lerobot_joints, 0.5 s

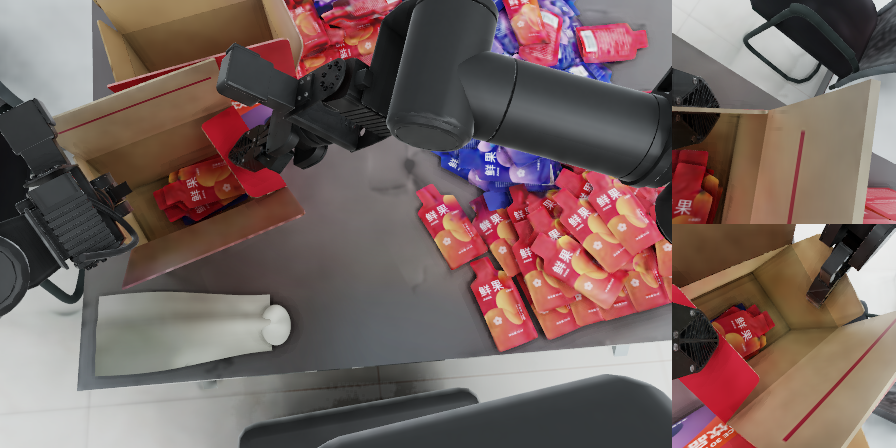R joints -69 -22 74 -95 -59 55 11, 476 134 165, 16 63 -76, 97 -26 0, 0. L joints -32 67 -48 -117 120 17 73, 454 332 119, 45 21 -87, 42 -91 0, 4. Camera 150 49 833, 30 -4 -95, -13 -99 0
{"right_j1.pos": -69.1, "right_j2.pos": -22.1, "right_j3.pos": 74.4, "right_j4.pos": -94.7, "right_j5.pos": -59.1, "right_j6.pos": 55.1, "right_j7.pos": 11.2, "right_grip.pos": 0, "left_j1.pos": -32.5, "left_j2.pos": 67.4, "left_j3.pos": -48.4, "left_j4.pos": -117.3, "left_j5.pos": 120.5, "left_j6.pos": 16.7, "left_j7.pos": 72.9, "left_grip.pos": 3}

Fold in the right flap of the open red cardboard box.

{"right_j1.pos": -68.8, "right_j2.pos": -19.5, "right_j3.pos": 75.4, "right_j4.pos": -92.2, "right_j5.pos": -58.6, "right_j6.pos": 56.2, "right_j7.pos": 9.9, "right_grip.pos": 0, "left_j1.pos": -32.5, "left_j2.pos": 67.4, "left_j3.pos": -48.5, "left_j4.pos": -117.3, "left_j5.pos": 120.5, "left_j6.pos": 16.7, "left_j7.pos": 72.9, "left_grip.pos": 0}
